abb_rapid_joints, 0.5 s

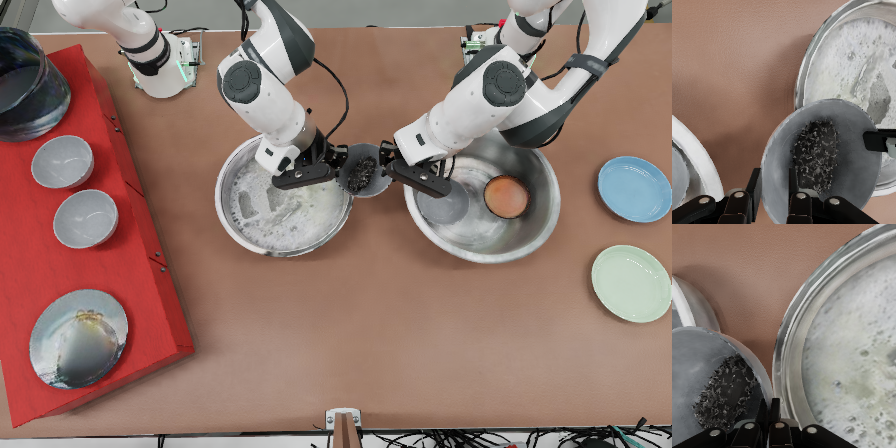R joints 44 16 2 -111 26 141 27, 437 -1 219, -1 39 -92, 2 -92 -39, 5. L joints -144 -24 104 -118 7 133 -24, 458 124 247, -7 -35 -94, -30 -89 35, 24. Camera 850 1 1046, -33 0 -95, 2 100 -1
T_ROB_R: MoveAbsJ [43.7,16.2,2.3,-110.9,25.7,141.3,27.1], vmax, fine, tool0;
T_ROB_R: g_MoveTo 5.0;
T_ROB_L: MoveAbsJ [-144.4,-24.0,103.5,-117.9,7.5,132.9,-24.3], vmax, fine, tool0;
T_ROB_L: g_MoveTo 24.1;

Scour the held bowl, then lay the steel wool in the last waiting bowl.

T_ROB_R: MoveAbsJ [43.9,16.4,2.0,-110.3,24.9,140.3,28.1], vmax, fine, tool0;
T_ROB_R: g_MoveTo 0.0;
T_ROB_L: MoveAbsJ [-128.9,-4.0,82.8,-132.1,18.1,157.2,-31.0], vmax, fine, tool0;
T_ROB_L: g_MoveTo 55.6;
